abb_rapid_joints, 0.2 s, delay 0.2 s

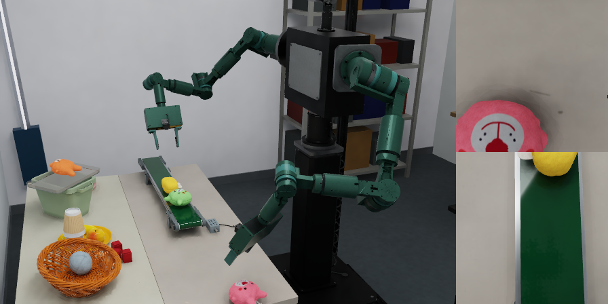R joints -66 53 91 -83 66 102 -71, 485 -331 212, 0 50 -87, 100 -2 -1, 79. L joints 68 53 -76 -82 -61 71 39, 469 453 128, 27 -45 -85, -85 -52 1, 79. Camera 952 1674 927, -33 -88 -34, -94 35 0
T_ROB_R: MoveAbsJ [-65.7,52.9,91.4,-82.6,66.0,101.5,-71.3], vmax, fine, tool0;
T_ROB_R: g_MoveTo 79.1;
T_ROB_L: MoveAbsJ [68.3,52.6,-76.1,-81.5,-60.6,71.2,39.4], vmax, fine, tool0;
T_ROB_L: g_MoveTo 79.1;

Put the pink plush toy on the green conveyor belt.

T_ROB_R: g_MoveTo 79.6;
T_ROB_L: MoveAbsJ [70.0,47.5,-80.5,-74.2,-67.0,71.3,49.8], vmax, fine, tool0;
T_ROB_L: g_MoveTo 79.6;
